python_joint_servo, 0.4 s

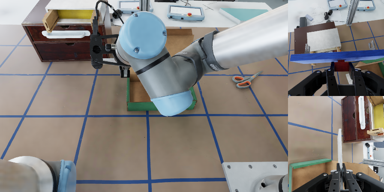R joints 136 -79 123 -177 -111 -59, 398 89 211, 69 21 -69, 71 2 71, 6. L joints -88 -77 -89 -74 84 10, 517 231 502, 49 -9 -87, -18 -98 0, 36. Camera -78 32 577, 65 -3 -76, -2 -100 2
right.servo_j([2.376, -1.385, 2.144, -3.091, -1.938, -1.028])
right.gripper.move(0.006)
left.servo_j([-1.530, -1.344, -1.551, -1.291, 1.461, 0.175])
left.gripper.move(0.036)

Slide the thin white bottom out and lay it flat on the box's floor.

right.servo_j([2.043, -1.519, 2.458, -3.263, -1.680, -1.242])
right.gripper.move(0.000)
left.gripper.move(0.000)
